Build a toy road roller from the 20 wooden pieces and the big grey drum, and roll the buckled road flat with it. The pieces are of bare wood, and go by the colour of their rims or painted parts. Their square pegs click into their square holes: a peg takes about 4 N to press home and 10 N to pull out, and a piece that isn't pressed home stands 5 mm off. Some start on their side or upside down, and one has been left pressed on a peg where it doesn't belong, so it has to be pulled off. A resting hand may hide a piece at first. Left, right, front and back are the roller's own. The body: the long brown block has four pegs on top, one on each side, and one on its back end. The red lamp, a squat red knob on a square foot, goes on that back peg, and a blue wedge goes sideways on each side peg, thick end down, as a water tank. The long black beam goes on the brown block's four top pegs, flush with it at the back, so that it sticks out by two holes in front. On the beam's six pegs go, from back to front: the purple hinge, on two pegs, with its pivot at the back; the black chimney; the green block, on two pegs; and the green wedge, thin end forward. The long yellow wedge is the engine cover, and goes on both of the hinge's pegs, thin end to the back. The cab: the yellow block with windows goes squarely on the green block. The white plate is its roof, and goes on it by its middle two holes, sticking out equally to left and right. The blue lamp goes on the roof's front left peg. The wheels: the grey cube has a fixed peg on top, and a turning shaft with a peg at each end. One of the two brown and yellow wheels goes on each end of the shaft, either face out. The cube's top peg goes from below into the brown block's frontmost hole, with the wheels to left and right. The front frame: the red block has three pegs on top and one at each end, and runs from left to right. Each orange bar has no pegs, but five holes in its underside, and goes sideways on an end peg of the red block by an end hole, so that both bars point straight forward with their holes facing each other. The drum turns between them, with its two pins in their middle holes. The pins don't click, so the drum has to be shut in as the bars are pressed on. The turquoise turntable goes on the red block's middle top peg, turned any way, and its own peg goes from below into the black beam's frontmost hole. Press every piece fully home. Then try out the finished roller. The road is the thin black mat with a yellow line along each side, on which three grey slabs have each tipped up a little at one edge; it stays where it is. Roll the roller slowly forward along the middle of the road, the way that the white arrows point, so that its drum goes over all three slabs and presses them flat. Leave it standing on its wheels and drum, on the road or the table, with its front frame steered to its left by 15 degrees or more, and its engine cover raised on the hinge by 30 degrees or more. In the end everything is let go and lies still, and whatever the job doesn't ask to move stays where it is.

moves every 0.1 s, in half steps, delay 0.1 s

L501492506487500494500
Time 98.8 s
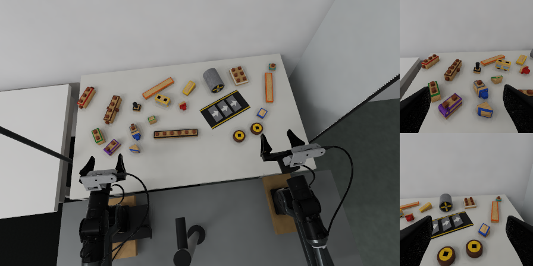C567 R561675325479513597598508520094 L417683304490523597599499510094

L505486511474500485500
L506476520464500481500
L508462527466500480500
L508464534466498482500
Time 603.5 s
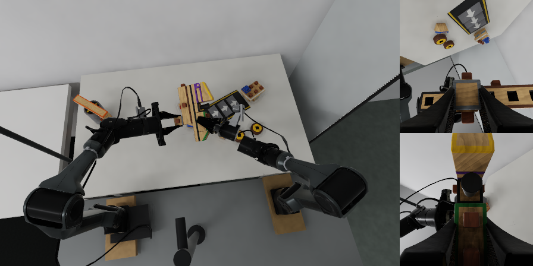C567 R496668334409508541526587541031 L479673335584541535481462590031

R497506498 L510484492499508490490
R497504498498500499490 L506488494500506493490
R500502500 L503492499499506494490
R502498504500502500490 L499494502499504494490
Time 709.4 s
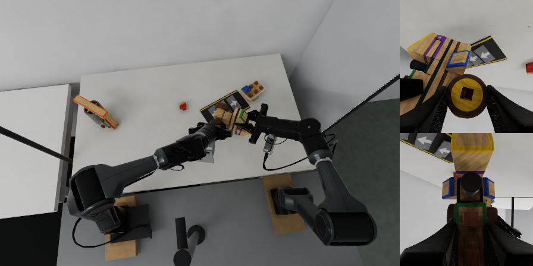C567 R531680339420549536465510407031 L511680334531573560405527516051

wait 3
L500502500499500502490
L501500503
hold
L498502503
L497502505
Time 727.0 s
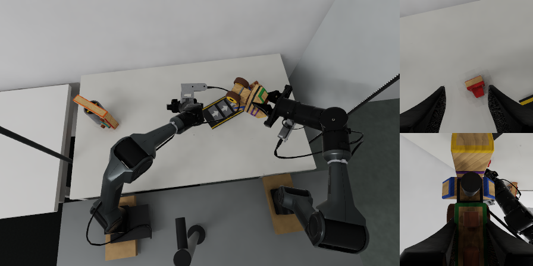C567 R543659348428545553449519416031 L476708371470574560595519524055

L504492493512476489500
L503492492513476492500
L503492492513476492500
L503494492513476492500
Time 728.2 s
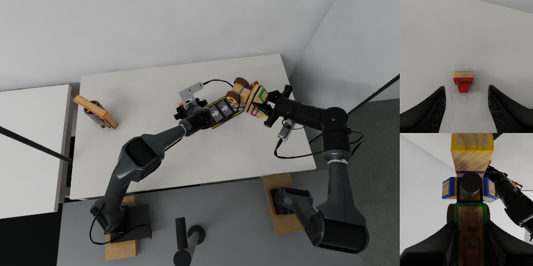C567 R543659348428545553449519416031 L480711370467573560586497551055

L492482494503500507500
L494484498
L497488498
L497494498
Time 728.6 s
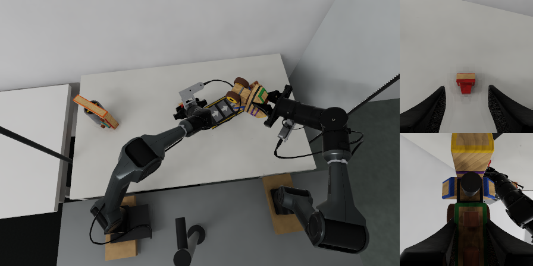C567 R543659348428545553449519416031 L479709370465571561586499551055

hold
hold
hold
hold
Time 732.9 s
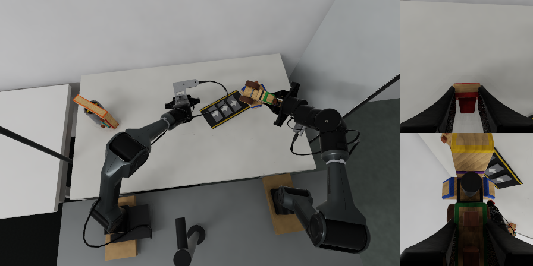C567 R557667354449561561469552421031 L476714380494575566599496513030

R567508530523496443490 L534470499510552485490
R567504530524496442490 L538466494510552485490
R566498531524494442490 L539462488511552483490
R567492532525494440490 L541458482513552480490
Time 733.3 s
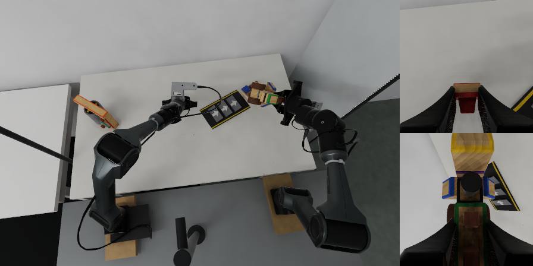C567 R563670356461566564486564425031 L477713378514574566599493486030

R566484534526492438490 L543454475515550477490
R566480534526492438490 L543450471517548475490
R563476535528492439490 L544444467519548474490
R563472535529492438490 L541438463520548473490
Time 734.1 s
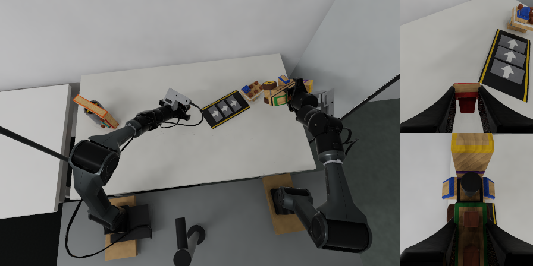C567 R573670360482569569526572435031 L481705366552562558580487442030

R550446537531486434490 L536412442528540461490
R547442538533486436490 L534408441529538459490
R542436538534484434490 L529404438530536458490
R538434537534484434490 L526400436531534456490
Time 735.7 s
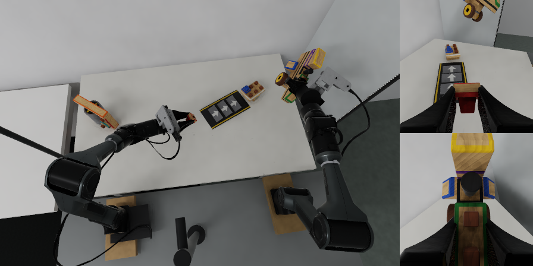C567 R582663368507557582587537467031 L488684343586531541544496410030

R491422528535480454490 L516454513502498472490
R488424526534480455490 L511464509501498477490
R486422524534480455490 L506476506500498486490
R487426523531484463490 L502488504499500490490
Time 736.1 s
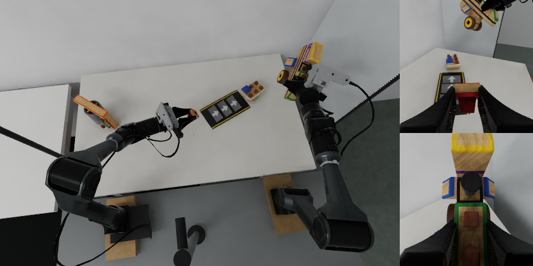C567 R581661369509553585594523475031 L490679344588523542545493411030

R487430520529486474490 L502496501
R488432518528488480490
R488436518527490484490
R490436519526490486490
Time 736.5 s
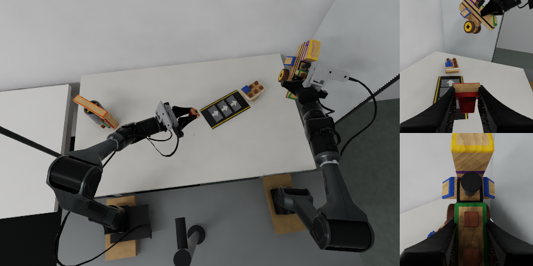C567 R581660369510551586597515479031 L491678344589520542544491411030

R491434518527492489490
R492440516525492488490
R493446514522494488490
R492456512518494490490
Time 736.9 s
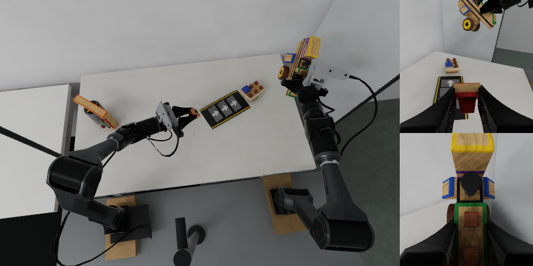C567 R580656371510545589597514482031 L491678344589520542544491411030

R494468508513496494490
R495482504507498497490
R499494502
hold
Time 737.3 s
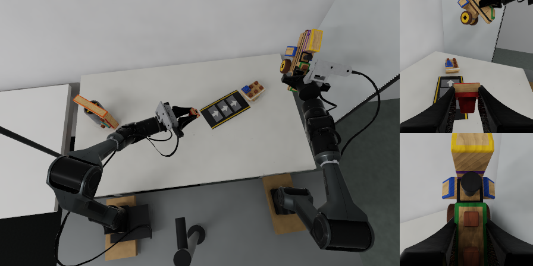C567 R580652372510540591598512485031 L491678344589520542544491411030

hold
hold
hold
R493496500503494488490
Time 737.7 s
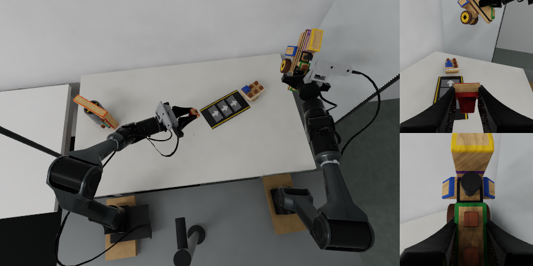C567 R580651372510539591598512484031 L491678344589520542544491411030

R486490503506488473490
R479484503511484462490
R474484502513480456490
R472486503511480457490
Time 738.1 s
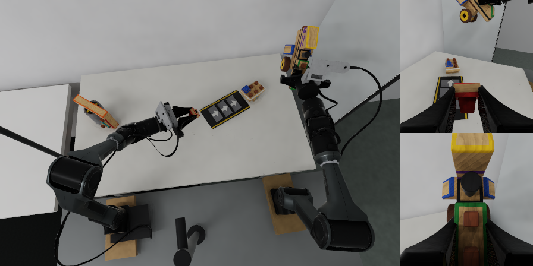C567 R578649373509535593600499491031 L491678344589520542544491411030

R471490500510480456490
R469494499509482458490
R469498499509482458490
R468500498509482461490
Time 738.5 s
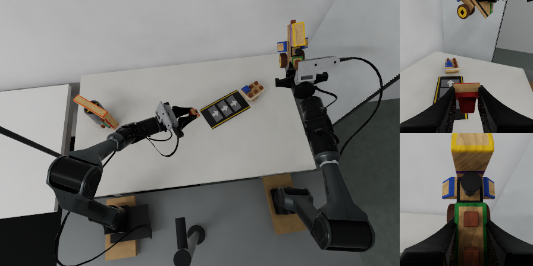C567 R573645374505526596597474502031 L491678344589520542544491411030

R467502495509482461490
R466504494508482462490
R466506494508482462490
R467508492509482465490
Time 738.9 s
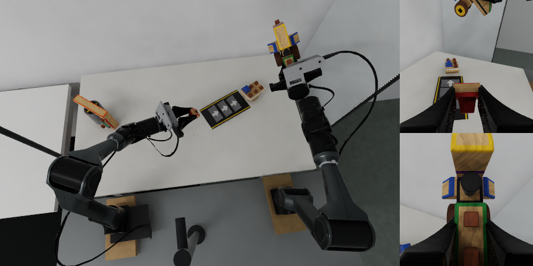C567 R567643373498519598586450511031 L491678344589520542544491411030

R467508492509484465490
R466512490508484467490
R466514490508484467490
R469516489507484468490
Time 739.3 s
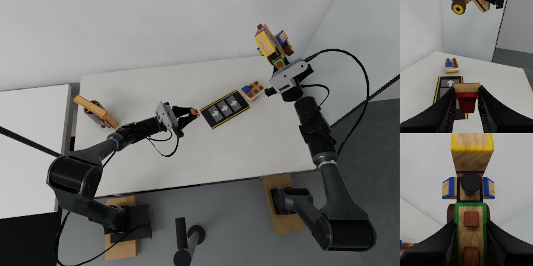C567 R560643372489513599569430517031 L491678344589520542544491411030

R467516488507484468490
R468518486507484471490
R471522486507484471490
R474524485507486471490
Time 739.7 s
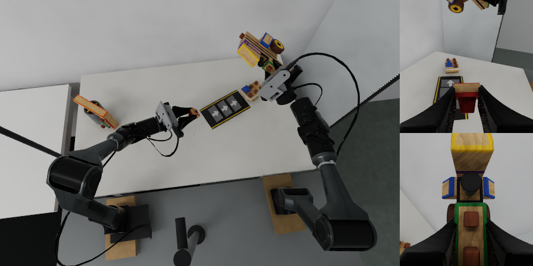C567 R553643370477509597548414519031 L491678344589520542544491411030

R476526486506486473490
R477528485506488473490
R478528486505488474490
R481530485505488474490
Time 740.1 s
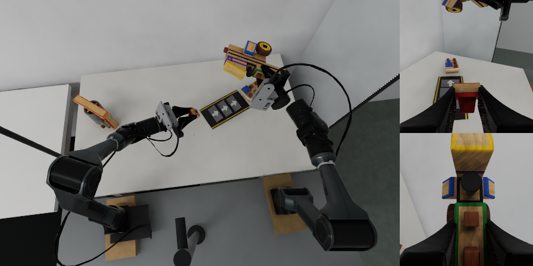C567 R545645366464507593525404516031 L491678344589520542544491411030

R484530485505488474490
R486534486505490474490
R487534487504492476490
R492536487505492477490
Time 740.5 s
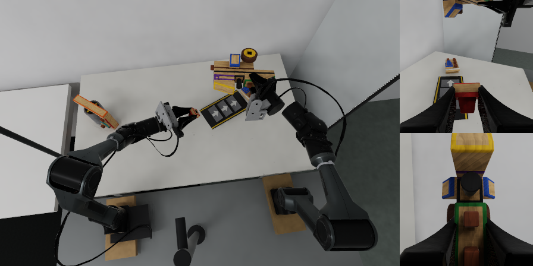C567 R537648361450508586501401510031 L491678344589520542544491411030

R493536488505492477490
R494536487505492477490
R495536489506494480490
R500534493505496482490
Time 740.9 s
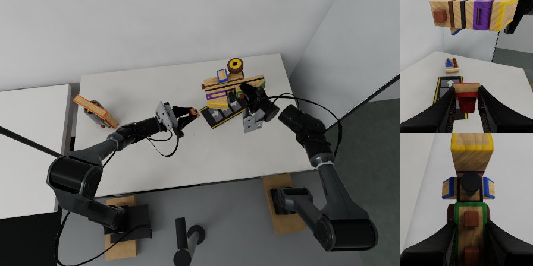C567 R531653354438513577480402500031 L491678344589520542544491411030

R504530498504500486490
R509526504502504489490
R518516517498514499490
R520512520499516502490
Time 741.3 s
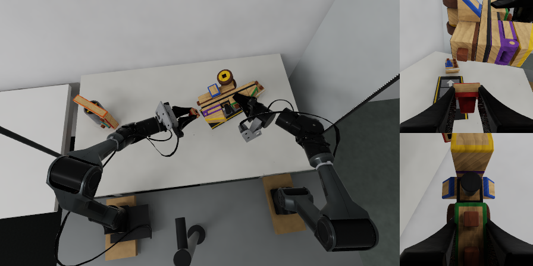C567 R526658349429518568466406490031 L491678344589520542544491411030

R523512523498518503490
R522510522499516502490
R521512523499516502490
R521510523498518503490
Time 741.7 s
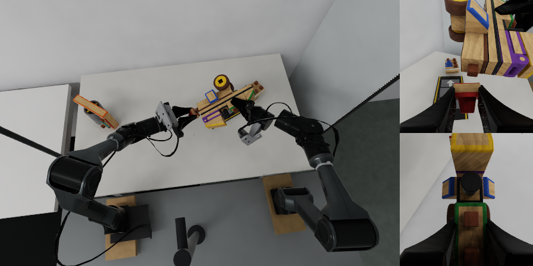C567 R525660346426520564462409485031 L491678344589520542544491411030

R520510525498518503490
R523508530497522505490
R524504533496524507490
R525502535494524508490
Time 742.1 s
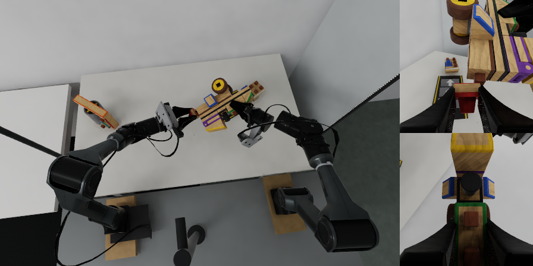C567 R524661345425522562459411481031 L491679344589520541544491411030

R525502535493524510490 L499496502
R523502537494524513490 L501496503
R523502537494524513490 L501496503
R525502535493524510490 L501496503
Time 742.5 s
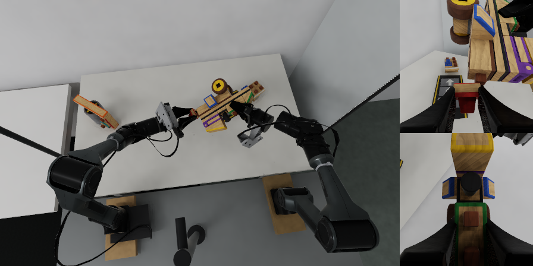C567 R525661344425522562459411481031 L491679344589520541544491411031

R523500534494522508490 L499496502
R521498530496520507490 L499496502
R515496524498516506490 L501496503
R509498515498510503490
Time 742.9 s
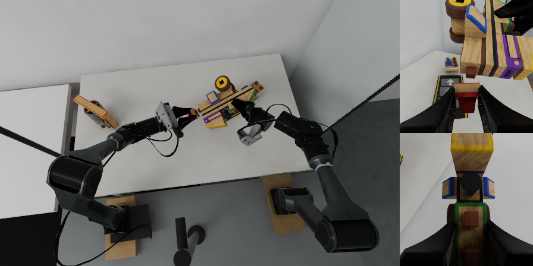C567 R527661347429520567460409486031 L490679344589520542544491411031

R503500507
R500500500
hold
hold
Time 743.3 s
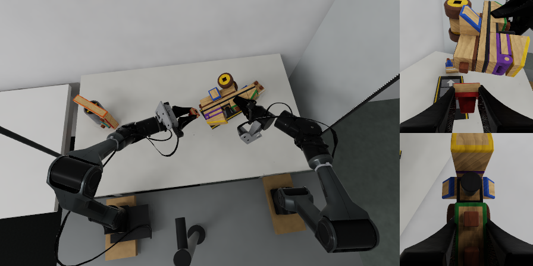C567 R528661349431520570461409488031 L490678345589520542544491411031

L499498504
L498498511500502500490
L503496509
L509500504
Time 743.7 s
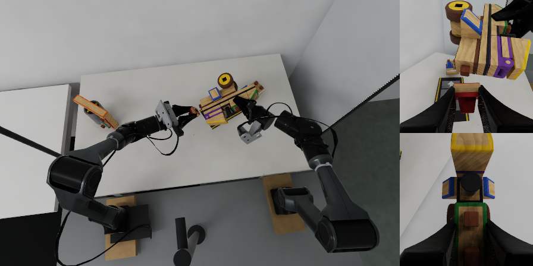C567 R528661349431520570461408489031 L491677346589519542544491411031

L513504499
L516506498
L518506498
L517506499
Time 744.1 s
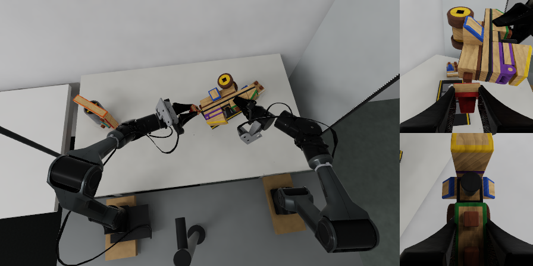C567 R528662349431521570461409488031 L492675347589518542544491410031

L512508501
L507510500
L504512501
L504512501
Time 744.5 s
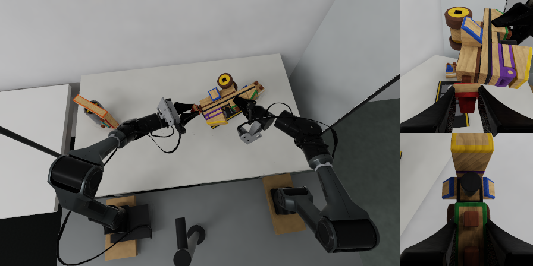C567 R527661349431520569461409488031 L493675347589518541543492410031

L506510499
L504508498
L503504499
hold
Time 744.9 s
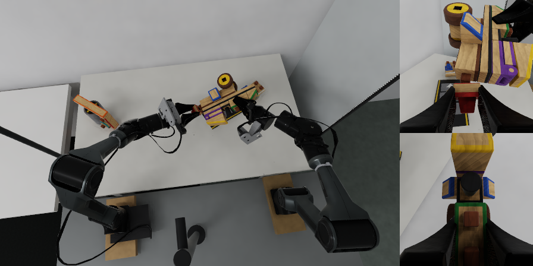C567 R527661349431520569461409488031 L493676347589520541543491410031

hold
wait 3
L499502497
L501502496
L502502497
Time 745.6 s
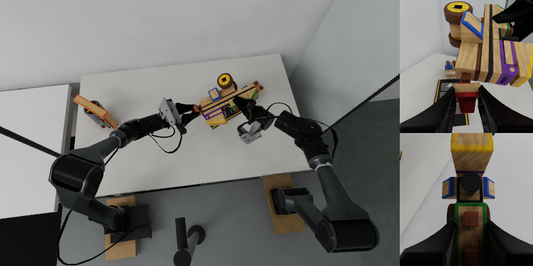C567 R527661349431520569461409488031 L493676347589520541544491410031

L502502497
L502502497
L504502498
L503502499501500498490
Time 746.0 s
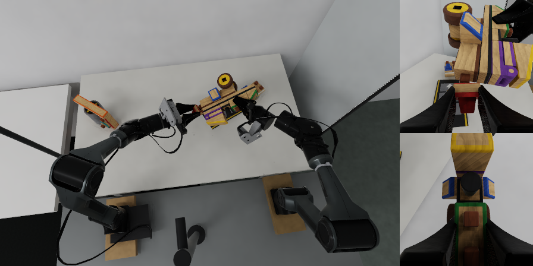C567 R527661349431520569461409488031 L494676346589520541543491410031

L504500501
L504498501
L506496499
L504496498
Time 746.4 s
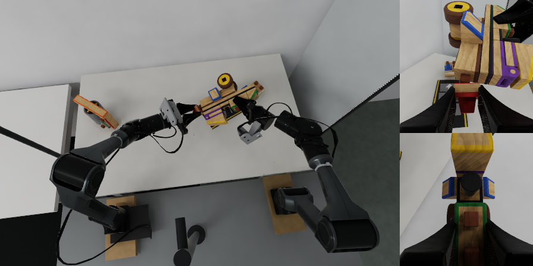C567 R527661349431520569461409488031 L494677347589519542544490411031

L503496499
L503496499
L504496501
L499492504
L497490508
L494488508
L494486508
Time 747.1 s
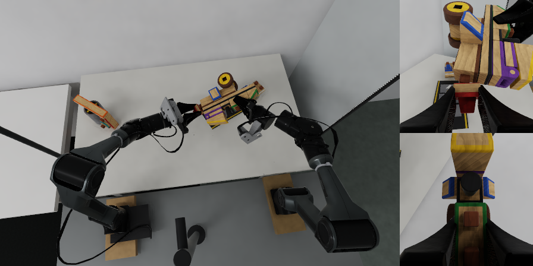C567 R528661349431520570461409488031 L495676347589519541543490410031

R498504499 L493486510
R498502499 L492484512
R499502497 L492484509
R498504496 L492484509
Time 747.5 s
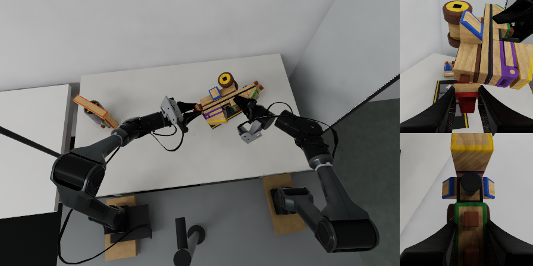C567 R528661349431520570461409488031 L495676348589520540543490410031

R498504496 L493486507
R499504497 L493486507
R498502496 L496486507
R498502499 L496486507
R498502499 L496486507
R498502496 L497488505
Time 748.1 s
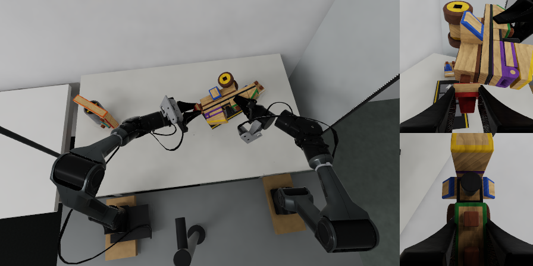C567 R528661349432520570461409488031 L495676348589520540543490410031

R498502496 L498490503
R498502496 L500492500
R497502498 L500492500
L500494500
L500494500
L500494500
L500494500
L501496498
L501496498
L501496498
L501496498
L501496498
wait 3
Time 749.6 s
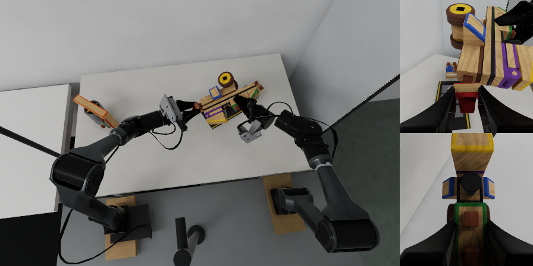C567 R528661349432520570461408488031 L494675349589520541543490410031

L498494499
L498490499
L498492499
hold
L499496502499504504490
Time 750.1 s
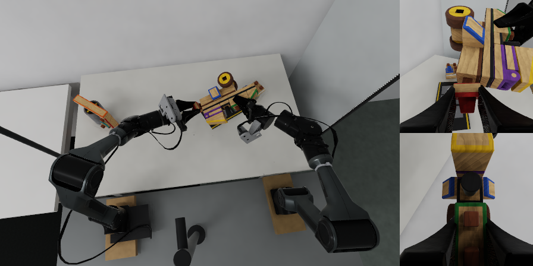C567 R527661349431520570462408488031 L494674348589519541543491410031

L502496501499508512490
L504498501501512517490
L503498502503516521490
L502500504502516523490
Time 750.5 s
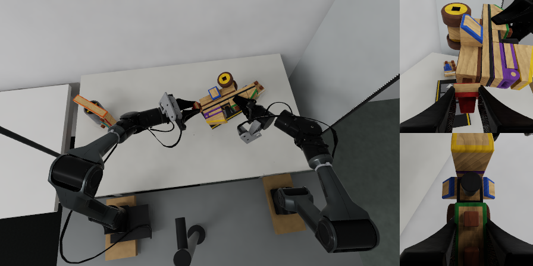C567 R527660349431520570462408488031 L494674348590525536538494408031

R504502501 L502502504500514522490
R503502502 L505504503499510516490
R505502503 L508506503498506511490
R496508492498496499490 L514496500499504502490
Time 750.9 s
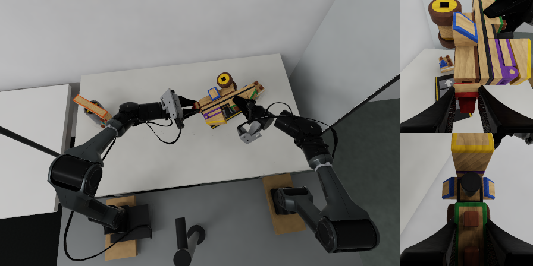C567 R527660348430519569462408488031 L494673348590534528530500405031

R482514481497488501490 L522484495501504496490
R472518470494482501490 L530474491501504491490
R463522461493478500490 L537466488502506489490
R463522461493478500490 L535466490504502486490
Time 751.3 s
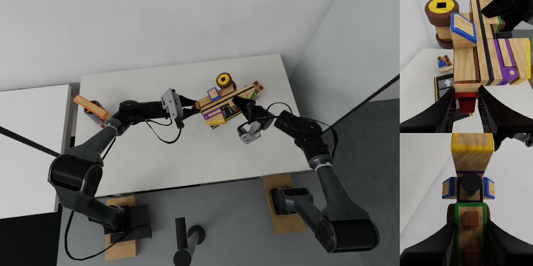C567 R527660348430519569463408487031 L494672348590535527528501404031

R465520462493480500490 L534468489507500483490
R465520462493480500490 L531470489505506484490
R467520464493480500490 L527470492502514489490
R467520464492480502490 L531468489501514496490
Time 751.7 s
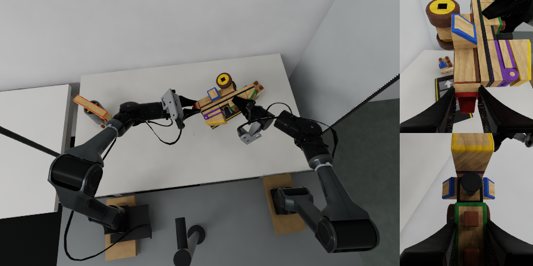C567 R527660348430519569462409486031 L494673348590533527528501404030

R467520464491480503490 L533466486497512501490
R467520464492480502490 L534468484498502499490
R467520464492480502490 L535470483501492496490
R467520464494480501490 L532472485500494486490
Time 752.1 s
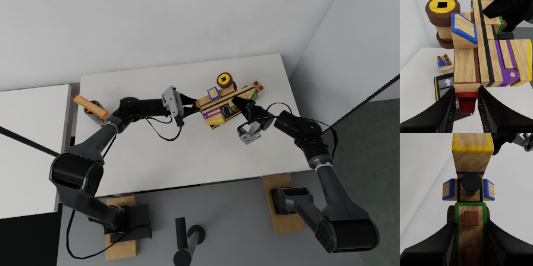C567 R526660348430519568463408488031 L494672349589537526527501404030

R468520465494480501490 L528472487498498477490
R479514477496488499490 L523482494498500482490
R489510488497494501490 L518488498496500488490
R494508494496498502490 L514494500493500493490
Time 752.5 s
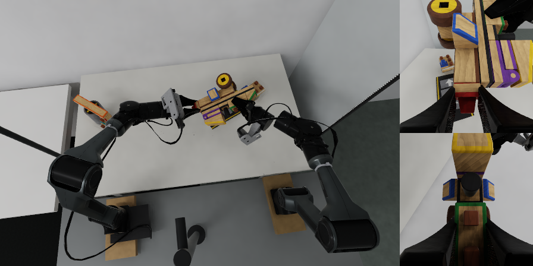C567 R526661348429519568462409486031 L494673348589535528529502404030

R494508494 L514492500493498493490
R498506499497500501490 L511496502494498494490
R502504504497502501490 L509500504495498497490
R507502507497504501490 L507504504494498498490
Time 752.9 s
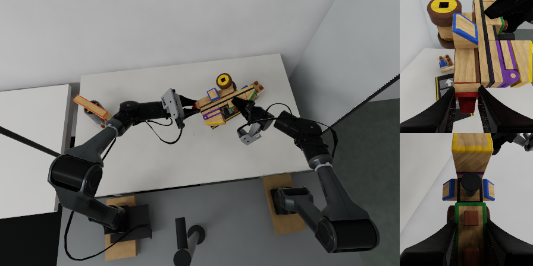C567 R526661347429519568462409486031 L494673348589535528529501404030

R509500511499506502490 L504508508494498498490
R514498514500508500490 L502512508493496500490
R518498519500510500490 L499516509494496501490
R518498519500510500490 L499516509494494501490
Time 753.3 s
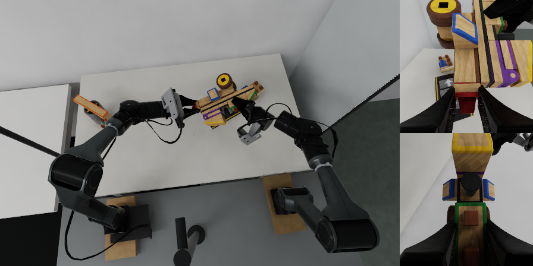C567 R526661348429519568462408486031 L494673348590535527528501404031

R515498517500510500490 L499516509494494501490
R515498517500510500490 L499516509494494501490
R515498517500510500490 L499516509494494501490
R517498518500510500490 L499516509494494501490
R517498518500510500490 L499516509494494501490
R515498517500510500490 L499514509494496501490
R513498516500508500490 L499514509494496501490
R512498515500508500490 L497514508494496501490
R511498512500506500490 L497512505494496501490
